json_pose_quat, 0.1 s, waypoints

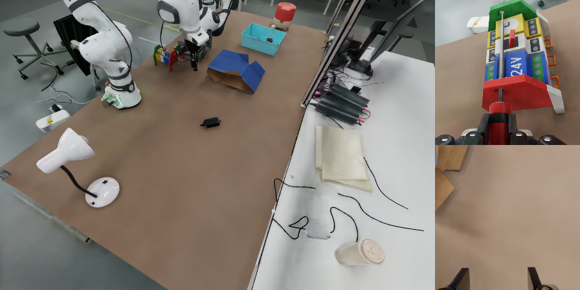R 350 -312 244, -1 21 -98, 43 -88 -19, 59. L 88 -98 123, -66 -24 -71, 2 94 -33, 22. Camera 844 -1147 858, -21 55 -81, 90 44 6
{"right": {"position": [0.350, -0.312, 0.244], "rotation": [0.102, -0.970, -0.221, -0.017], "gripper": 0.059}, "left": {"position": [0.088, -0.098, 0.123], "rotation": [0.348, -0.071, -0.922, 0.155], "gripper": 0.022}}

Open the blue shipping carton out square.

{"right": {"rotation": [0.103, -0.970, -0.221, -0.018], "gripper": 0.058}, "left": {"position": [0.078, -0.097, 0.122], "rotation": [0.347, -0.073, -0.920, 0.163], "gripper": 0.000}}
